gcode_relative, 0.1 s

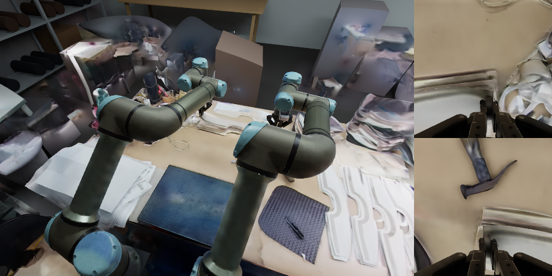R 808 -240 100, 0 0 -100, -11 99 0, 9. L 831 194 98, 0 0 -100, 19 98 0, 9. Camera -68 -112 866, 66 20 -72, 29 -96 0

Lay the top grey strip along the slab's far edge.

T1 G91 G1 X-23.8 Y4.3 Z6.1 A0.0 B0.0 C0.0 S0.0
T2 G91 G1 X-23.9 Y4.0 Z6.0 A0.0 B0.0 C0.0 S0.0
